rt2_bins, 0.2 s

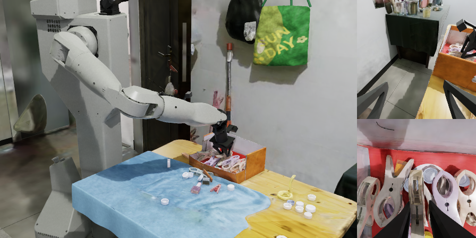R 648 43 62, 12 32 -94, 93 -36 0, 29. L 450 248 155, 95 2 -32, 1 -100 -1, 90. Camera 1060 -1711 889, -32 88 -34, 94 35 0

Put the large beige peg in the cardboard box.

0 128 128 129 128 128 128 171 128 128 128 128 128 128 2
